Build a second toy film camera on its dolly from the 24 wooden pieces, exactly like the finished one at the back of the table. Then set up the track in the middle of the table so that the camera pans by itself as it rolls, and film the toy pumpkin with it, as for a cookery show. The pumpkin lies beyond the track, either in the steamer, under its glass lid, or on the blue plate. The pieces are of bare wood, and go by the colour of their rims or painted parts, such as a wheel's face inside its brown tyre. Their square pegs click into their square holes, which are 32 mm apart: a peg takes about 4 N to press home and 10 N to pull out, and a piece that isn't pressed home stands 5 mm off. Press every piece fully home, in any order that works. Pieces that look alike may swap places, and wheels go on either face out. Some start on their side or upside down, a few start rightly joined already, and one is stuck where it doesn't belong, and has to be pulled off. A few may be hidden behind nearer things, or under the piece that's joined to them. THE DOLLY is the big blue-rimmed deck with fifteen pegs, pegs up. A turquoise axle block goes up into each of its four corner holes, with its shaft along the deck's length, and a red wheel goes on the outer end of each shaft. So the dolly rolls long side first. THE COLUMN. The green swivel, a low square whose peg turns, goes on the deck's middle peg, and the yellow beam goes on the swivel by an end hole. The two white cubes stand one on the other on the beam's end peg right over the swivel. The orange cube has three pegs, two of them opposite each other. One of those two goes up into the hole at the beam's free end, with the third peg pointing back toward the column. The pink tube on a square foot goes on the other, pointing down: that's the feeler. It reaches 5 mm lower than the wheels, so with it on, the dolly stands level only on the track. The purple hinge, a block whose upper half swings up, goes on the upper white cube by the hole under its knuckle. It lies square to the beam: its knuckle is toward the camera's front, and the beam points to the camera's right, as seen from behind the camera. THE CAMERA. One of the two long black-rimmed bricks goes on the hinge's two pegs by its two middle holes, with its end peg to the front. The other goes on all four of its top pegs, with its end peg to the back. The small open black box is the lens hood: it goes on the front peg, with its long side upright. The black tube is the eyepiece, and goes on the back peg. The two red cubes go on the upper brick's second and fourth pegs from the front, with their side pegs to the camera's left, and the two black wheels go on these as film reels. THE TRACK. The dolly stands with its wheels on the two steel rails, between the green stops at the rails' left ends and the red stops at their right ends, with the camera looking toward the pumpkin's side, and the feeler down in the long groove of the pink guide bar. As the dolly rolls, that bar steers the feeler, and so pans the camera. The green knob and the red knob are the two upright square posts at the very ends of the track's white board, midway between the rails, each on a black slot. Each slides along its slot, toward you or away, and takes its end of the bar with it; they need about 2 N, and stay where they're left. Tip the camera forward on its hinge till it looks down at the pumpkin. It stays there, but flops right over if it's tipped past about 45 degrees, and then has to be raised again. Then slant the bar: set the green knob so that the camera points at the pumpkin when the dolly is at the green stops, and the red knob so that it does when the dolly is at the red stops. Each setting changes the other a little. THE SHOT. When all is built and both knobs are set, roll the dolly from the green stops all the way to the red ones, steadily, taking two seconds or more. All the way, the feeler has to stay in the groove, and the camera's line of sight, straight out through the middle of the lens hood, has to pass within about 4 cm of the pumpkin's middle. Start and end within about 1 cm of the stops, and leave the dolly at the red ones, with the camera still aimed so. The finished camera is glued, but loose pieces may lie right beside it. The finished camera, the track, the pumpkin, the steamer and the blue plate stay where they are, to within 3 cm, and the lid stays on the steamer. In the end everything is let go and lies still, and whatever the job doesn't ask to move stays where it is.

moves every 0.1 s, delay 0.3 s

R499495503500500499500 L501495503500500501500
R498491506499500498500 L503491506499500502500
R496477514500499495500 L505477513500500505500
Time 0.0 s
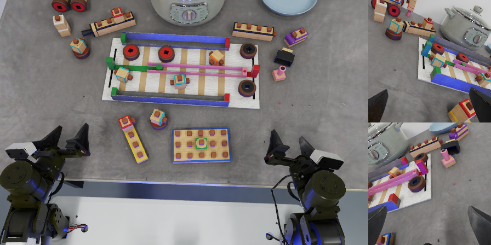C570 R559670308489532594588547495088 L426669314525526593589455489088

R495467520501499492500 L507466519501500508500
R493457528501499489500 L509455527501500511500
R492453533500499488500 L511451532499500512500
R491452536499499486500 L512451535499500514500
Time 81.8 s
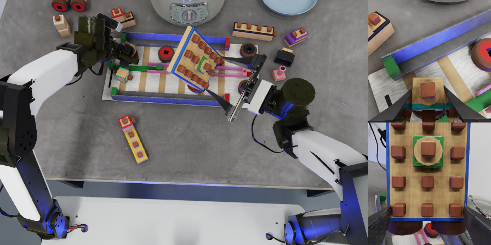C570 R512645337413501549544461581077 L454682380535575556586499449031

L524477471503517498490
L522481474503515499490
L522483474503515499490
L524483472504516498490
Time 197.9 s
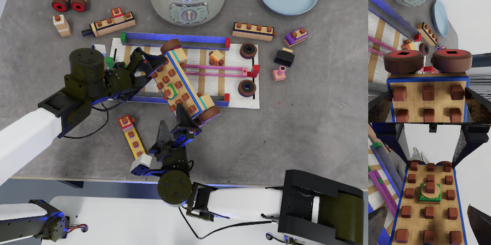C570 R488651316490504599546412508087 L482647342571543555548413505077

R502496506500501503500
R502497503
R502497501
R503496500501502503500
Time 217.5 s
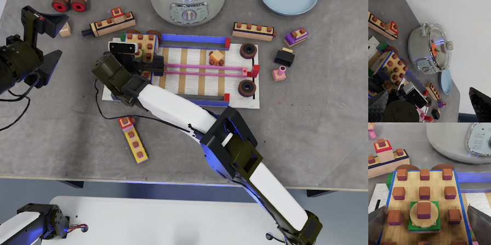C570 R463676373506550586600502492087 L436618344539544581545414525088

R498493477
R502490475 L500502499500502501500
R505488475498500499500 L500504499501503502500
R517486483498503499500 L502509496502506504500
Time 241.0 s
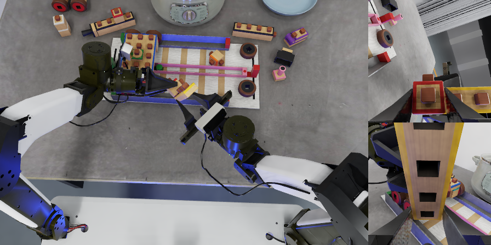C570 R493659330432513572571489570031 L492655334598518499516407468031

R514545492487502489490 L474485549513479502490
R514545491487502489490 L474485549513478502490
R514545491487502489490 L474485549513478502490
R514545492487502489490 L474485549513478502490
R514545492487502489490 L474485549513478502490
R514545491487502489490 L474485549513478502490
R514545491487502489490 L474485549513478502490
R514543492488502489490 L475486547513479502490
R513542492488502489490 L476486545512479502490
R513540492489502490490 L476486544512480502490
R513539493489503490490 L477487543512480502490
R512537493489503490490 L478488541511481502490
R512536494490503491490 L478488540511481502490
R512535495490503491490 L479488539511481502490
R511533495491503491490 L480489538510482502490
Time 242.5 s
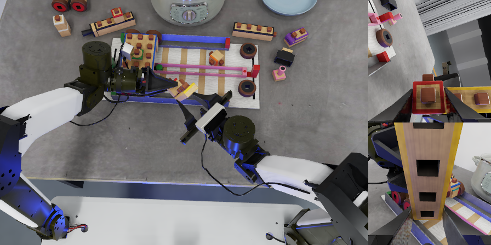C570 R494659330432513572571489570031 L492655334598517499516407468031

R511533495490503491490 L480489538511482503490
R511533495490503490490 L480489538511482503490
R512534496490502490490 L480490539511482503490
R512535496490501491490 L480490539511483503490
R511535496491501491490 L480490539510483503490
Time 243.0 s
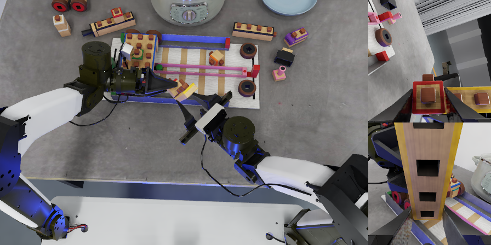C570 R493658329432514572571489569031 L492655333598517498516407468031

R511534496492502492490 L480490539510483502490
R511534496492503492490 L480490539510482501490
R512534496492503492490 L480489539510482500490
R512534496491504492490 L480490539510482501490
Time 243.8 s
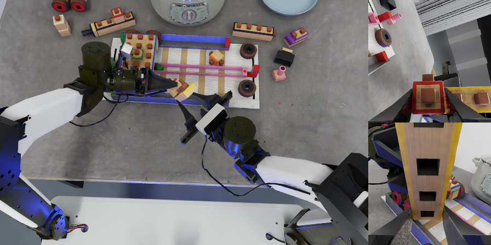C570 R493658329432512572571489570031 L492655333599517499516407468031

R501512497495499496490 L496491512506495501490
L501496504503499501490
R499500499500498501490 L500497504
R500500499 L500497504
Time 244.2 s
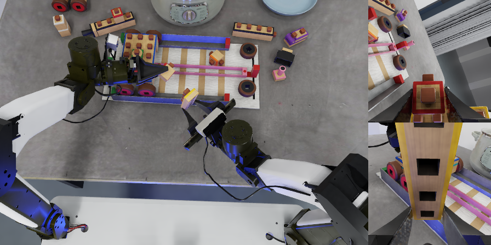C570 R497669328437527573573490567031 L486653343597518516523410464031

L500497504
L500497504
L500497504
L500497504
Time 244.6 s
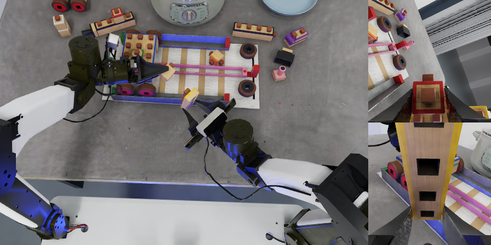C570 R497669328436526572573490568031 L486653343597519516523410464031

L500498503
L500499502
hold
hold
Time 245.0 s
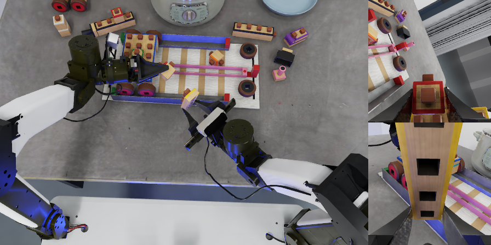C570 R497669328435526572572490569031 L486652344597519517524410463031

hold
hold
hold
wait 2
R503499503500502500490 L499501498499499501490
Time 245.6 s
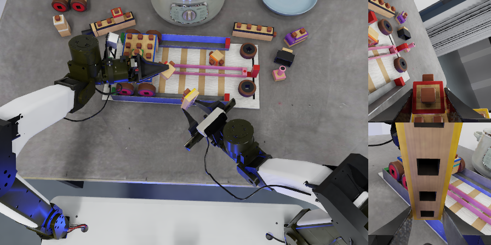C570 R497669328435526572572490569031 L486652344597519517524411462031

R507499506 L498503496499497503490
R514499511500505499490 L495508492499494506490
R518500514499506499490 L493513489498492509490
R520501515499507499490 L490516487498489513490
R520501515499507499490 L489518485498488515490
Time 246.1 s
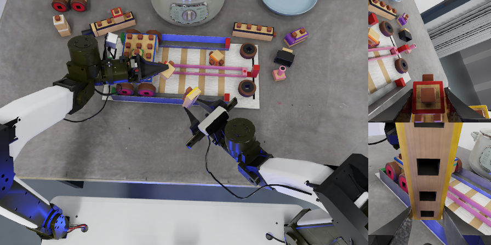C570 R499668330437526573574490567031 L486652344596521520527412462031

R515500512500506500490 L488519484498487516490
R511500509500504500490 L487521484497486516490
R506500505 L486520484497485516490
R502500503 L486520484497485516490
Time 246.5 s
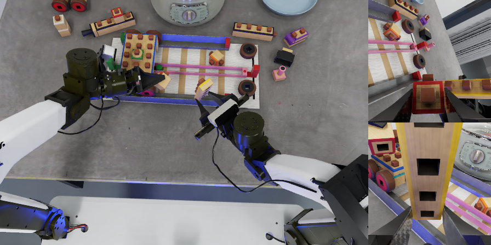C570 R506668334443527578579490561031 L483655339589533531543416466031

L485520484498485516490
L485520483497485516490
L484519483497484516490
L484519483497484515490
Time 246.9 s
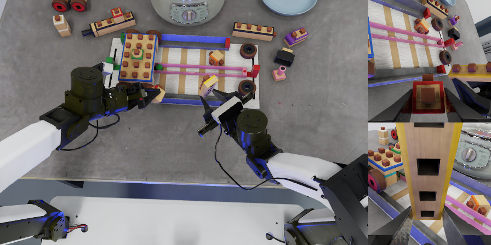C570 R509668336446527580581490558031 L478661332572551547566429476031

L483520484497484515490
L483519483497484516490
L482518483498484516490
L481518483498483516490
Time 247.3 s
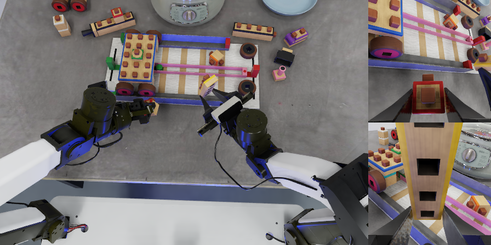C570 R509668337446527580581490558031 L474667325552564557582444489031

L481518483498483516490
L481518482498483516490
L481515483499483516490
L481514484500483516490
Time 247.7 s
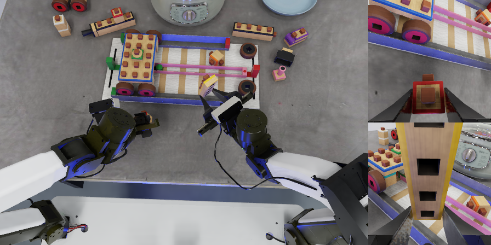C570 R509668337446527580581490558031 L470672319531571563591459502031

L480514484500483516490
L480513483500483515490
L482513486500486513490
L484513489501488511490
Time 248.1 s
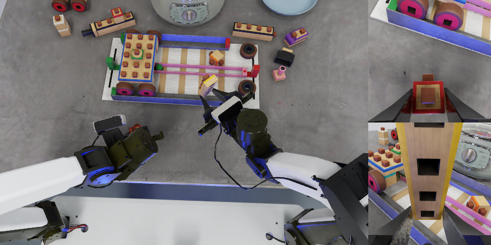C570 R509668337446527580581490558031 L464679312500576565596481521031

L488508494501492507490
L491507497501495505490
L493508499501497504490
L494509499501497503490
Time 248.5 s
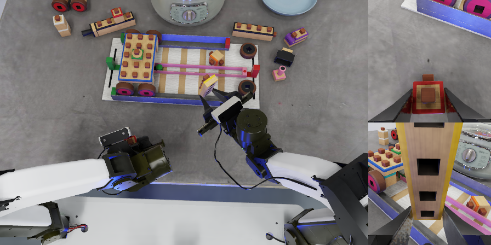C570 R509668337446527580581490558031 L460684307480575564594495534031

L494505499502498502490
L494505499502498503490
L494506500501498503490
L493507500
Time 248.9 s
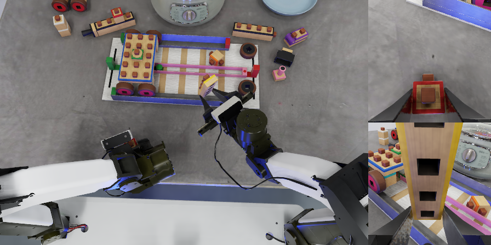C570 R509668337446527580581490558031 L460687306477574563593497537031

L493505500
L494505500
L494505500
L493504499
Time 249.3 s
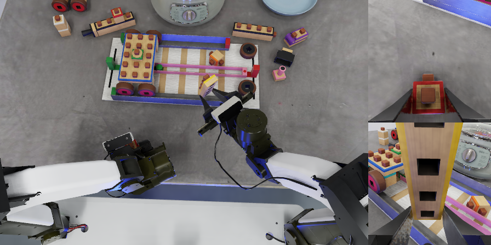C570 R509668337446527580581490558031 L460689306477574563593497537031

L493502499
L493502499
L493503498
L493503498
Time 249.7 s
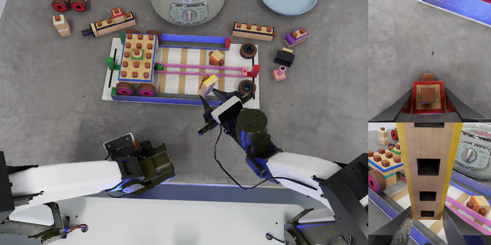C570 R509668337446527580581490558031 L460690306477573564593497537031

L493502498
L493502498
L493503498
L493502499
L493502499
L493503498
L493502498
L493502498
L493503498
L493503498
L493502498
L493502498
L493503498
L493503498
L493502498
L493502498
L493503498
L493503498
L493502498
L493502498
R502501498498501499490 L493503498500499502514
R504501497495501499490 L493503498500499502514
R508502494491503497490 L493502498499499502511
R512504491488504496490 L494501499
R516508488484505495490 L494500498
R519510486481506494490 L495499498
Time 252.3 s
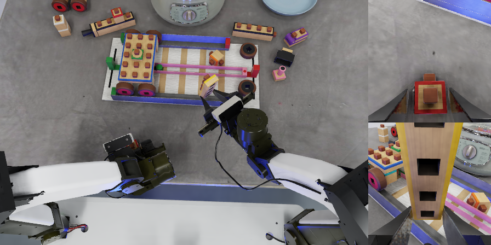C570 R510668336447531579581492558031 L460691306477573564593497537043

R521511485479507493490 L498496496
R522511484479507493490 L501493494500499501500
R522512483479507493490 L502489490500500500500
R522511482479507493490 L502486487
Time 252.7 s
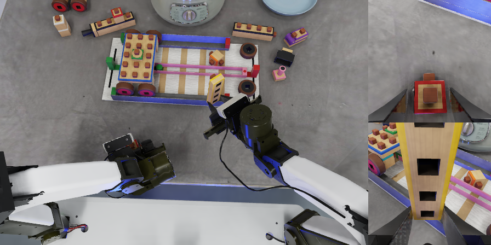C570 R515669331453548574584499554031 L460690306477573564593497537043

R521510482479507493490 L500486487
R521509482479507494490 L498487487
R521508481480506494490 L496490489499498502500
R520508481480506494490 L495492492500498502500
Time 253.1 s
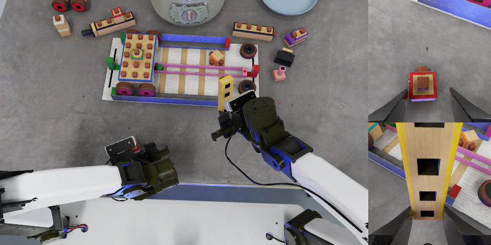C570 R523673325463570562589506546031 L463686303480573565593495536043

R520508481479506494490 L494496495500498502500
R520508481479506494490 L494498498
R520507480480506494490 L494499499
R520507480480506494490 L495499499
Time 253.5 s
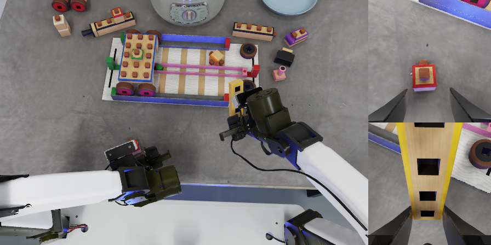C570 R530675319473586544593510536031 L464682299479574564593495536043

R520506480480506494490 L495499499
R520506480479506494490 L495499499
R520506479479505494490 L494499499
R520505479480505494490 L494499499
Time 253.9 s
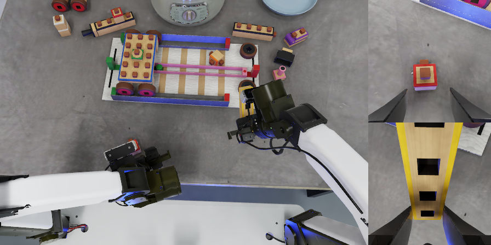C570 R537677312482596522596512525031 L464682299479574564593494537043

R520505478480505494490 L496499500
R519504479479505494490 L496499500
R519504478479505494490 L496499500
R520503478479505495490 L496500500
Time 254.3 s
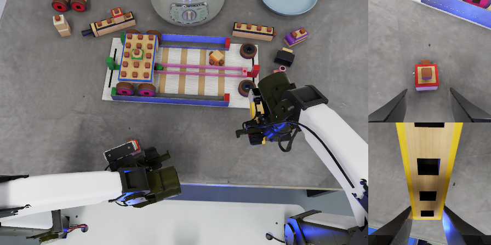C570 R544680306489599498598511514031 L464682299478574564593495537043

R520503478479505495490 L496500500
R519503479479505494490 L496500500
R516505480482504495490 L496500500
R515506482485503495490 L496500500
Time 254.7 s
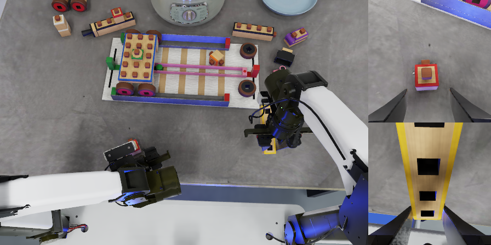C570 R551682299494596474600507503031 L464682299479574564593495537043

R510503488491501497490 L497500500
R507505491493500498490 L497500500
R505507492495499498490
R504508492495499498490
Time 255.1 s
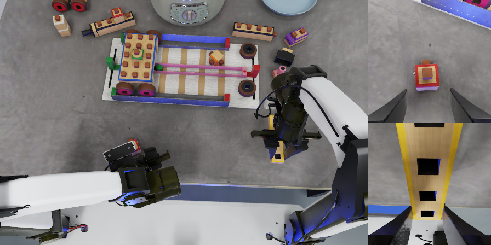C570 R556684295495590457600503496031 L463682299478574564593495537043

R503507495497499499490
R503506496
R503506496
R502505495
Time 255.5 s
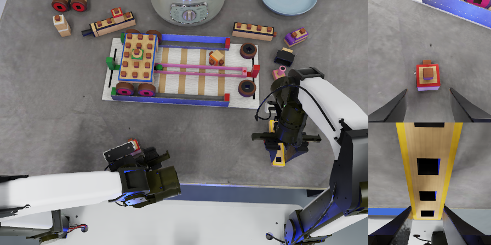C570 R557687293496588453600502495031 L463682299478574564593496537043

R502504495
R502503495
R502501495
R502500495497499499490
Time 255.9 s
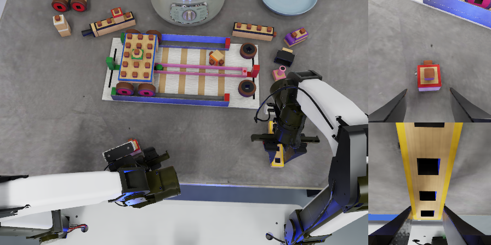C570 R557690293496588453600502494031 L463682299478573564593496537043

R502500495497499499490
R502499495
R502499495
R502499495
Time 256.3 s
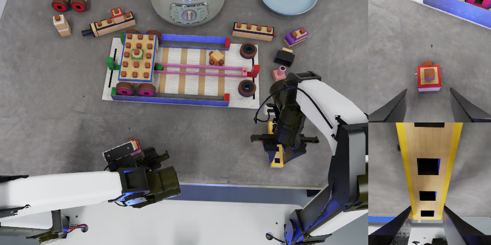C570 R557691293496588453600502494031 L463682299477573564593496537043

R502499495
R502499495
R502499495
R502499496
R502499496
R501500496
R501499496
R501499496
R501500496
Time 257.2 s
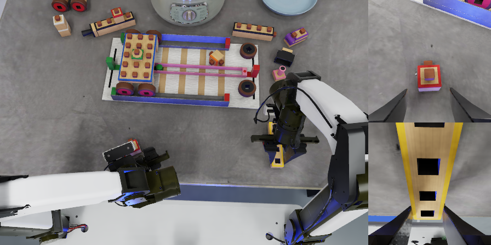C570 R558691293496588452600502495031 L463682299477573564593496537043

R501500497
R501499497
R501499496
R501499496
R501499497
R501500497
R501499496
R501499497
R501500496
R501499496
R501499497499500499514 L500496504
R501499497499500499513 L499492508
R501500497499500499510 L497485518
L497479527
R499499501 L497479532
R499498502 L497481534
R499497502 L498485531501503501500
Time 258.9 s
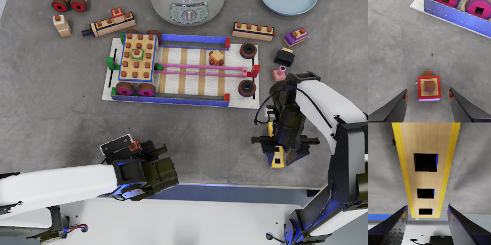C570 R558691292497587451600501496042 L461678303476573564592496539043

R499494505 L499487532501503500500
R499492507 L499489535
R499491506 L500491534
R500489507 L501494534
